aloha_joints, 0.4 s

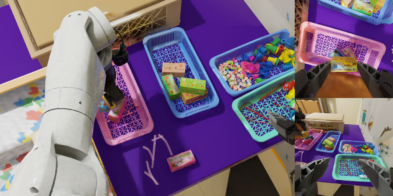R joints -148 -75 93 -132 10 17 -1, 262 -209 173, 81 12 -58, 15 -99 1, 79. L joints 48 -73 -45 -54 40 37 -77, 481 158 79, -1 -6 -100, -96 -29 2, 60. Camera 66 187 869, 42 -14 -90, -33 -94 -1
[0.830, -1.265, -0.790, -0.948, 0.696, 0.647, -1.342, 0.76, -2.589, -1.315, 1.625, -2.301, 0.182, 0.293, -0.014, 1.00]

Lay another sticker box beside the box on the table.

[0.858, -1.130, -0.563, -1.309, 0.692, 0.378, -1.451, 0.72, -2.589, -1.315, 1.625, -2.301, 0.182, 0.293, -0.014, 1.00]
